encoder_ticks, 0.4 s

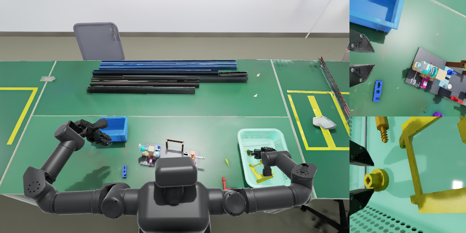R joints 70 -95 -33 -90 90 -18 -2, 417 -519 44, 50 7 -86, -13 99 1, 41. L joints 46 88 45 -109 26 27 -71, 390 400 233, 10 -41 -91, -97 -26 1, 22. Camera -161 -12 1384, 54 1 -84, 1 -100 -1
2841,968,1675,1021,3073,1844,2024,41,2569,3046,2559,807,2347,2351,1235,22

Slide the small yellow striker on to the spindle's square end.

2847,962,1678,1026,3071,1849,2024,0,2569,3046,2559,807,2347,2351,1235,23
